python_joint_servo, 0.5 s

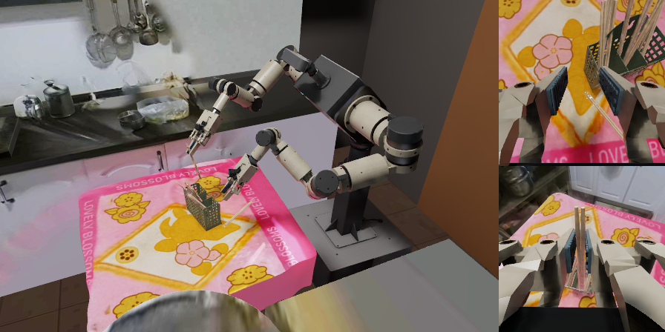R joints 9 105 73 -72 9 74 -3, 631 -51 319, 68 38 -62, 48 -88 -1, 10. L joints -37 94 139 66 -35 -96 136, 542 122 199, 59 -10 -80, -11 -99 5, 35. Camera 851 1239 1125, -29 -77 -56, -94 35 0
right.servo_j([0.159, 1.825, 1.281, -1.249, 0.166, 1.298, -0.048])
right.gripper.move(0.010)
left.servo_j([-0.651, 1.636, 2.429, 1.158, -0.614, -1.669, 2.371])
left.gripper.move(0.035)

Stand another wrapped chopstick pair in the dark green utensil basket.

right.servo_j([0.165, 1.815, 1.279, -1.227, 0.173, 1.266, -0.016])
right.gripper.move(0.006)
left.gripper.move(0.036)
